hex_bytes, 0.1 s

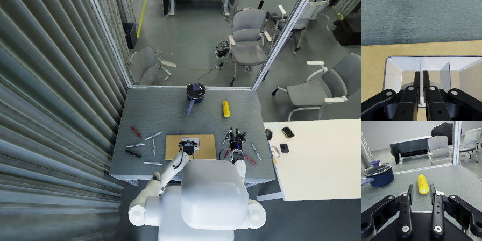R 352 1079 496, 9 16 98, 98 15 -11, 34. L 32 1148 435, 3 82 57, 100 0 -5, 7. Camera 1259, -1 88 47, 100 2 0

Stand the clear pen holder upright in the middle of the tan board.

7A48028137AE75A80C9DB81D8067C17FC7F6802BFC
